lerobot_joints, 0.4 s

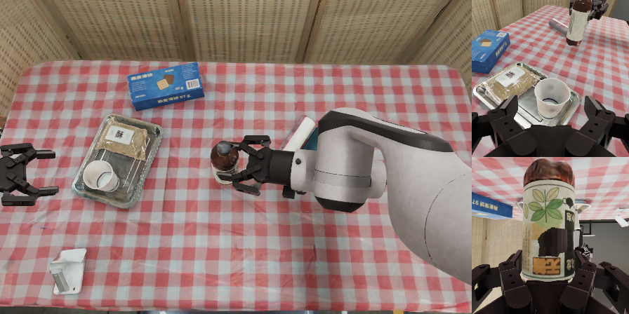R joints -22 25 30 -132 90 121 -18, 507 19 156, 14 95 -26, -99 14 0, 61. L joints 38 20 5 -126 -56 101 96, 450 410 149, 30 -82 -50, -91 -40 11, 85. Camera 253 -19 860, 35 2 -94, 8 -100 1
{"right_j1.pos": -22.3, "right_j2.pos": 24.6, "right_j3.pos": 30.2, "right_j4.pos": -131.9, "right_j5.pos": 90.5, "right_j6.pos": 120.6, "right_j7.pos": -18.1, "right_grip.pos": 72, "left_j1.pos": 37.9, "left_j2.pos": 19.6, "left_j3.pos": 5.1, "left_j4.pos": -126.1, "left_j5.pos": -56.4, "left_j6.pos": 101.4, "left_j7.pos": 96.4, "left_grip.pos": 100}

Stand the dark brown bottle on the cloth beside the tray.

{"right_j1.pos": -21.2, "right_j2.pos": 29.4, "right_j3.pos": 29.0, "right_j4.pos": -130.0, "right_j5.pos": 90.4, "right_j6.pos": 121.7, "right_j7.pos": -20.9, "right_grip.pos": 25, "left_j1.pos": 37.9, "left_j2.pos": 19.6, "left_j3.pos": 5.1, "left_j4.pos": -126.1, "left_j5.pos": -56.4, "left_j6.pos": 101.4, "left_j7.pos": 96.4, "left_grip.pos": 100}
